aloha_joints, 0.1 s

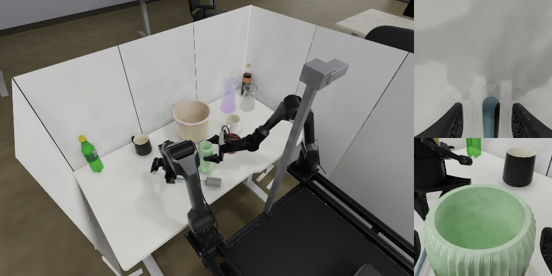R joints 52 110 -44 2 -45 -3, 291 84 147, 57 77 -29, 80 -60 1, 99. L joints -7 108 -58 -1 44 -55, 316 267 33, -2 -2 -100, 76 -66 0, 38. Camera -351 527 1049, 57 -39 -72, -57 -82 0
[-0.115, 1.883, -1.019, -0.020, 0.771, -0.952, 0.39, 0.911, 1.917, -0.773, 0.039, -0.786, -0.059, 0.99]

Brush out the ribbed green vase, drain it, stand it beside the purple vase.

[-0.145, 1.897, -1.007, 0.036, 0.726, -1.024, 0.00, 0.912, 1.957, -0.777, 0.039, -0.790, -0.058, 0.59]
